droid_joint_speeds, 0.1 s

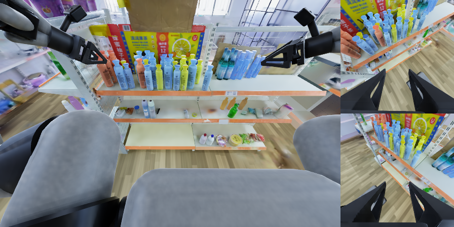R joints -6 66 49 -130 45 70 -69, 492 -300 339, 57 58 -58, 72 -70 1, 54. L joints -11 68 47 -130 47 83 -59, 491 325 341, 63 -42 -66, -56 -83 -1, 54. Torso joints 704. Base. Camera 66 60 494, 69 0 -72, 1 -100 0

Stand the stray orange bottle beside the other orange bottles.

[0.00, 0.00, 0.00, 0.00, 0.00, 0.00, 0.00, 0.38, 0.00, 0.00, 0.00, 0.00, 0.00, 0.00, 0.00, 0.38, 0.000, 0.044, 0.020, 0.00]
